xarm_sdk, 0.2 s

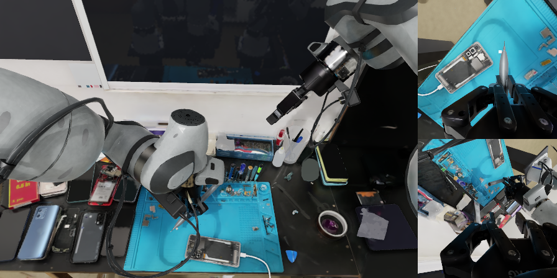R 450 -210 347, -23 64 -74, -70 42 58, 40. L 306 8 112, -11 3 -99, 72 69 -5, 15. Camera -51 -39 827, 66 -1 -75, 1 -100 2
right.set_servo_cartesian([449.6, -209.6, 347.2, 142.0, 20.7, -136.0])
right.set_gripper_position(391)
left.set_servo_cartesian([305.5, 8.0, 111.5, -176.9, -5.6, 133.3])
left.set_gripper_position(147)

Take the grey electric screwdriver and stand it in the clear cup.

right.set_servo_cartesian([449.7, -209.6, 347.2, 142.0, 20.7, -136.0])
right.set_gripper_position(385)
left.set_servo_cartesian([342.0, -25.4, 152.4, -176.1, 6.1, 125.3])
left.set_gripper_position(0)
